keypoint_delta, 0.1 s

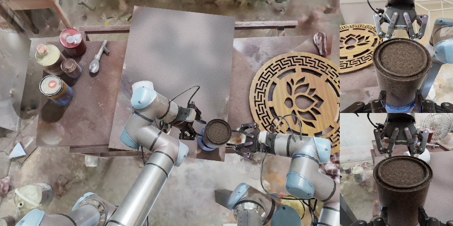R 277 920 128, -71 67 21, 28 0 96, 50. L 159 921 164, 72 67 -20, -27 0 -96, 50. Camera 1171, 4 97 24, 100 -4 0

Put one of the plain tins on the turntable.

R498502501498500496500500504 L504503499498499496501500504
